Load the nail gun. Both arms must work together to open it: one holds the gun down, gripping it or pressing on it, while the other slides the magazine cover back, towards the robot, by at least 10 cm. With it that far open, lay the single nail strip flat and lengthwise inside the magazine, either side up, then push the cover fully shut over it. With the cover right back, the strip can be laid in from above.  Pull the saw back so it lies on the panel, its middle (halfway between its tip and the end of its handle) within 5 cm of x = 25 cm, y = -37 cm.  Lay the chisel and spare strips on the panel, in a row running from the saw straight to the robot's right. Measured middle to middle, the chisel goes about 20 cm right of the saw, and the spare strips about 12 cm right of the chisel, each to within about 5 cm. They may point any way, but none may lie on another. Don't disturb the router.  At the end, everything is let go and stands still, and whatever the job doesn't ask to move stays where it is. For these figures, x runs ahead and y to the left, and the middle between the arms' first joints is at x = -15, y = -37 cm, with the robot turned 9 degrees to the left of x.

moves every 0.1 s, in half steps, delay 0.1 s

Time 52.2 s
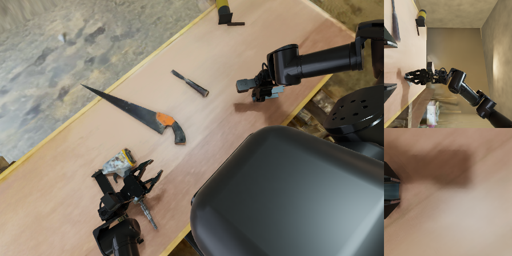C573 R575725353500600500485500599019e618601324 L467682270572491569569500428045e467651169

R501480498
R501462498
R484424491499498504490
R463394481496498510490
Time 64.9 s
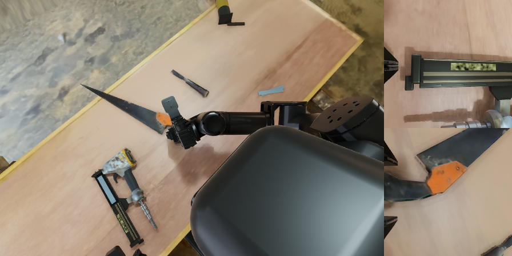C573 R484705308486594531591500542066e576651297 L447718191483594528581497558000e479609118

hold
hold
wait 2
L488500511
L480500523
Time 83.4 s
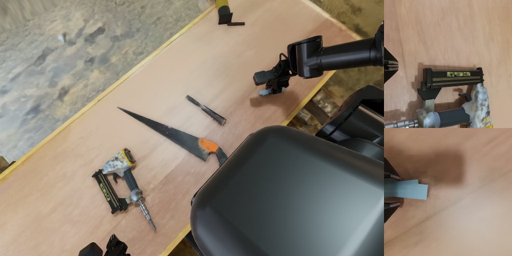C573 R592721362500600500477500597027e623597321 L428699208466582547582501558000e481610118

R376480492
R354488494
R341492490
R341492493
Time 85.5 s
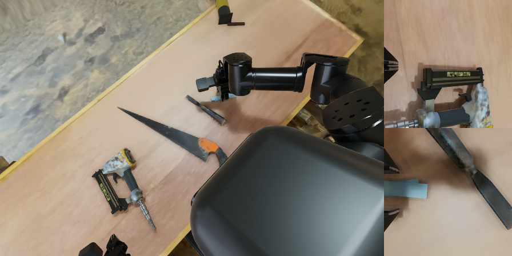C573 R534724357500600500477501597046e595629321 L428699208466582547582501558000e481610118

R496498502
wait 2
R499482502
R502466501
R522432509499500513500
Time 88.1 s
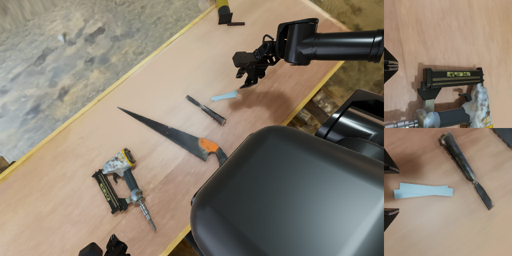C573 R551699360466594492477500597046e624596321 L428699208466582547582501558000e481610118

hold
hold
hold
hold
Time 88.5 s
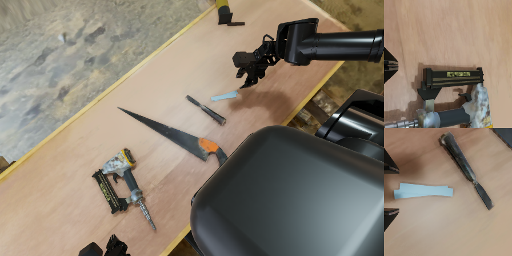C573 R551699360467594492477500597046e624596321 L428699208466582547582501558000e481610118

done
